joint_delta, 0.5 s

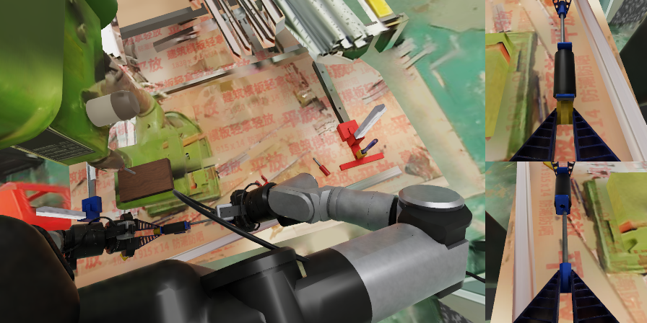R joints -5 -70 49 -117 89 -27 18, 183 -131 48, 10 73 -67, 99 -12 2, 16. L joints -40 67 -79 -107 -67 -25 -5, 207 82 47, -9 -73 -67, -99 13 0, 22. Camera 74 -247 843, 31 1 -95, -31 -94 -11

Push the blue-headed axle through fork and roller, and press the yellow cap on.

R489504510495529500538484 L503494506497508499506478
